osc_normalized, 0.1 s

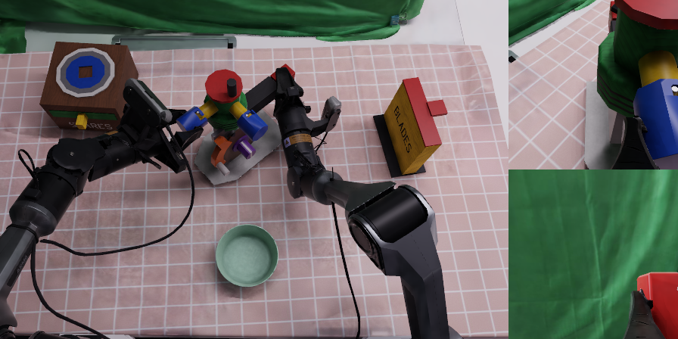R 524 -64 117, 98 21 1, 1 0 -100, 42. L 371 106 212, 58 -65 -50, -74 -67 0, 35. Camera 10 -3 912, 37 -1 -93, 1 -100 1

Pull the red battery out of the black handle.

[0.031, -0.032, 0.005, 0.000, 0.000, 0.000, 1.00, -0.017, 0.012, -0.002, 0.004, -0.002, -0.002, 1.00]
